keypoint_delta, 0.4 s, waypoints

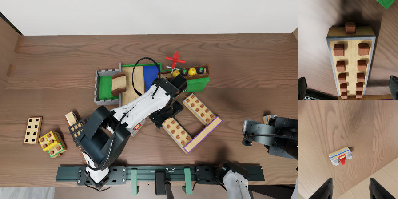R 365 516 90, 23 88 43, 12 -46 88, 38. L 68 719 172, 16 97 -19, 78 -1 63, 89. Camera 806, -2 94 34, 100 2 0

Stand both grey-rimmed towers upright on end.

R499495497502496508500498499 L509511495507498504501501498
